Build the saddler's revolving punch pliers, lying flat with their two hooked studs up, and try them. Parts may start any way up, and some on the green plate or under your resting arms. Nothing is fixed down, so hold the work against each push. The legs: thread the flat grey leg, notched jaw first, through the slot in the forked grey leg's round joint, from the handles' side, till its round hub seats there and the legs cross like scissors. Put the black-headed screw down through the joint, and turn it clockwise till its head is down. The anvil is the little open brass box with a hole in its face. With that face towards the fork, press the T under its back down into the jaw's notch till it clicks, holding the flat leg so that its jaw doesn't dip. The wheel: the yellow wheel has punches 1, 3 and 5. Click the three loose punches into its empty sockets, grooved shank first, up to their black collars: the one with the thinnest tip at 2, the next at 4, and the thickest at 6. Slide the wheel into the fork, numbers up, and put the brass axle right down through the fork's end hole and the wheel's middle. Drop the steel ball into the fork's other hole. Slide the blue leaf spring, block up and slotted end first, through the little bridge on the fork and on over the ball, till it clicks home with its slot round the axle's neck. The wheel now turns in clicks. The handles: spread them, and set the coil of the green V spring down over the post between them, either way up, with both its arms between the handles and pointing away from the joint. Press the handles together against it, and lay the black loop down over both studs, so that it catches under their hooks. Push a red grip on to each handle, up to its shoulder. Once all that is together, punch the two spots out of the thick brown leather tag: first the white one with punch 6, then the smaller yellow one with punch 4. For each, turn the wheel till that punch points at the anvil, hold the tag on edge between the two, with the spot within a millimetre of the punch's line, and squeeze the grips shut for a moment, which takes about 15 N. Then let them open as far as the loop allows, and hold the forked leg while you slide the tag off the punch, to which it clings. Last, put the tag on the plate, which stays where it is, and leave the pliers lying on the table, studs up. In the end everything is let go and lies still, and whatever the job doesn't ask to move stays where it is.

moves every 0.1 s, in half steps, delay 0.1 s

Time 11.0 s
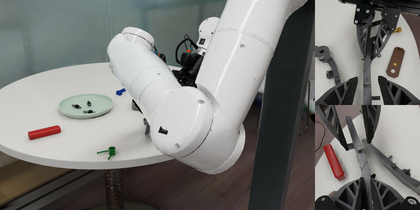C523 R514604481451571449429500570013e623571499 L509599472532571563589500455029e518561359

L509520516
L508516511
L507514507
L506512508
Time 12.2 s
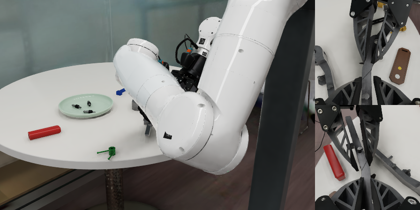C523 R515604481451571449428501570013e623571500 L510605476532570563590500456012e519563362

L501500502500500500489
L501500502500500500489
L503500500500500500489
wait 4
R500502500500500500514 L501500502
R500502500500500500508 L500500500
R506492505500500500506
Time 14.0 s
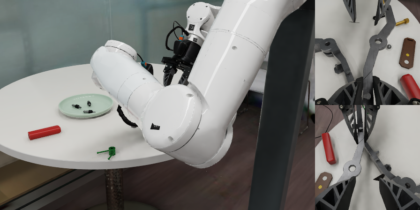C523 R508599497467581452414495551038e607559520 L494605471538570560585499448012e511559365

R416512583533458484500 L367494471500512503490
R414510582531458485500 L368496468498512501490e426452537
R416512583530458484500e351394514 L372496470500510500490e424444545
R432510577529464485500 L370496464498512501490
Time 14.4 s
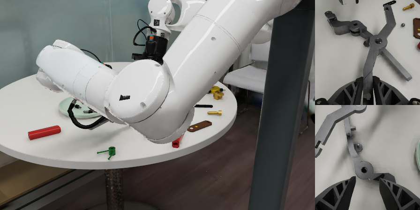C523 R491602512490593464402496519038e578545526 L469604465543570557580500439012e497551374

R443508569525472487500 L372496467497512500490
R473506538513486491500 L391494481498510501490
R494502516505500497500 L410492487500506500490
R505504507e504486509 L449496489
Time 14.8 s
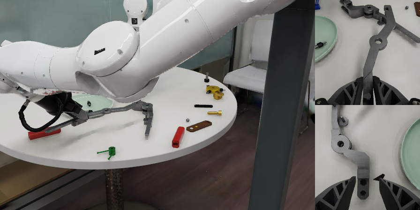C523 R483602520498596473400499507038e561533523 L448604460549569554574500432012e486541387

R504504502e501488509 L476500490494498502490
R505500507
R504500502
hold
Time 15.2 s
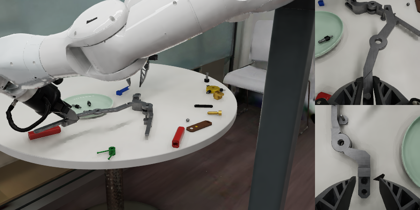C523 R483602520497596473400499507038e562532524 L445604458548571552574499433012e483535392

hold
R504502502
R504502502
hold
hold
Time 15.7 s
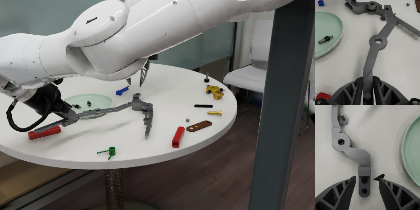C523 R483602520498596473400500507038e562532524 L445604458548571552574499433012e483535392

hold
R501524494
R502546489
R502552486
R502542489
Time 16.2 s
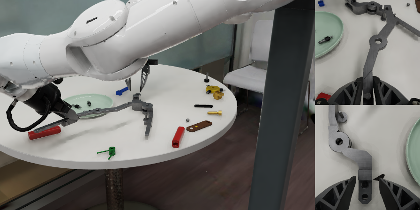C523 R484609519498596474400500507038e562534523 L445604458548571552574499433012e483535392

R500530493e493494497
R501522494e493488500 Le495486496
R502510506 Le495486496
R501502504 L498504490
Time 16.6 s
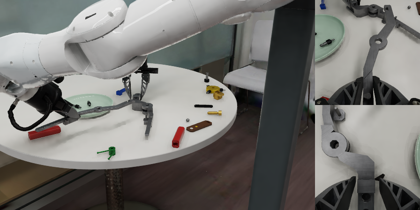C523 R484614517498596473400500507038e561534523 L446603459548570553574499433012e482534392

R497498502500502500462 L497502492
R496498501500502500462 L499500496
R497500500500500500477 L499502496
R497500500500500500479 L499502496
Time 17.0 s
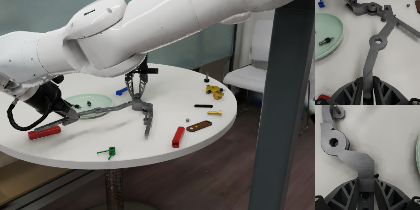C523 R484614518499596474400500507022e561534522 L445603459548571552574500433012e482533392

R498500501500500500479 L499502496
R498500501500500500479 L499502496
R498488501 L499502496
R498476501 L499504496
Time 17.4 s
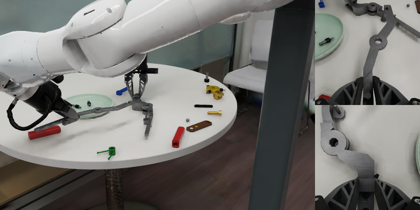C523 R484614518499597474400501507022e561534523 L445603459548571552574500433012e482534391

R506468481 L511508495
R513468459 L525510494
R519472447500500503490e533486533 L533512492
R520476452e528480529 L530512491
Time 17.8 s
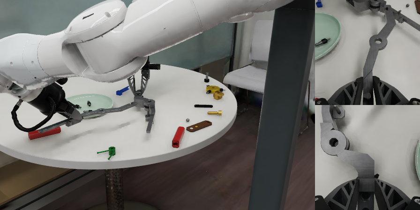C523 R487608511498596473400501509022e565533527 L449604459548571552574499433012e482534386

R518480466 L526510492e499490467
R513482469 L521508495e496484473
R505488479 L510508490
R503490483498502501490e502478510 L508504494
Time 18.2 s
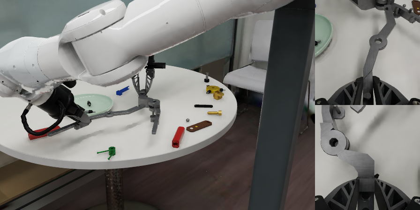C523 R490605506498597474400500508022e569530530 L454606458548571552574499433012e483534381

R506490484e504474512 L508502497
R505488489 L509504496
R504490488 L509506496
R502490486 L509506496
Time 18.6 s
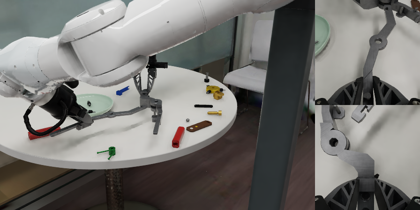C523 R492604503498597474400501510022e570527532 L455606458548571552574500433012e483533379

R502490486 L509506496e498488490
R501490487e500476507 L509504496e496486491
R499492491e497476507 L503502493
R498494501 L499500496
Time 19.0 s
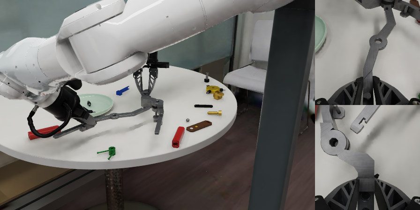C523 R493603501498596474400501509022e570526533 L457607458548571552574499433012e483532378

R498496501
R497496500
R494496499
R494496499
R494496499
R496496501
R496496501
R497496500
R497496500
R497496500
R497498500
R497498500
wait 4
L503500505
L506500508
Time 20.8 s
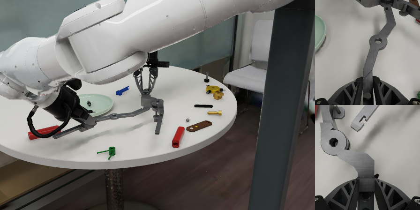C523 R493603501498597474400500510022e570525533 L457607458548571552574499433012e483532377

L510500510
L512502511
L510502508
L511504505
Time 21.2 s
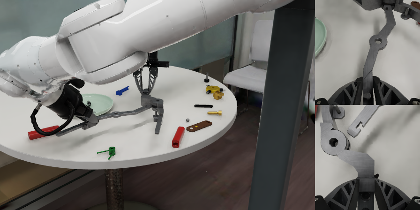C523 R493603501498597474400500510022e570525533 L459607460548570553574500433012e483532377

L512504504
L513504505
L515504507
L519506509
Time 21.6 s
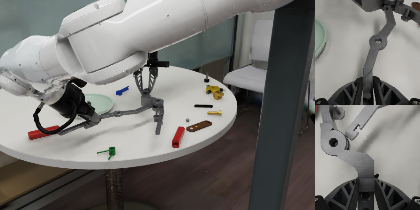C523 R493603501498597474400501510022e570525533 L460607461547571553575500434012e483531377

L519504509e496492501
R497498495 L521504512e497492502
R495498496 L500500500500500500490
R495496496 L500500500
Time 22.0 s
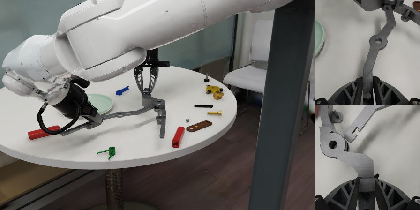C523 R493603501498597474400501510023e570525533 L461607462546571553575500434012e482530376

R495496496
R498498497 L504500502
R498498497 L504500502
R498498497 L499500498
R498498497 L493500493
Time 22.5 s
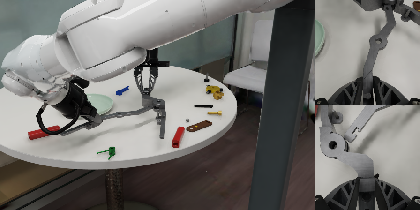C523 R493603501498597474400501510023e570525533 L460607461546571553575500434012e482530376

L494500495
L494500495
L493500493500502500490
L491500494
